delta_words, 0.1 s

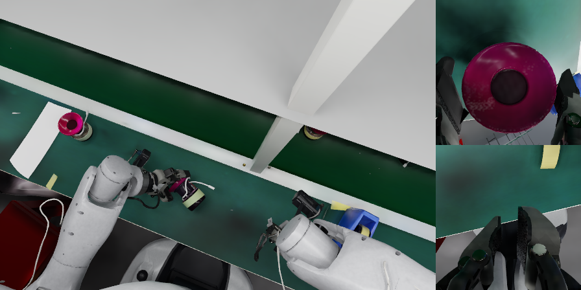R 159 784 -42, -3 100 2, 76 3 -65, 14. L -121 872 118, 57 82 7, 64 -50 59, 81. Camera 919, 0 96 27, 100 0 0

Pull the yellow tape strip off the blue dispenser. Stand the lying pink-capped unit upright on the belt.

R right 0 tipaway 0 close 1 L right 0 tipaway 0 close 40
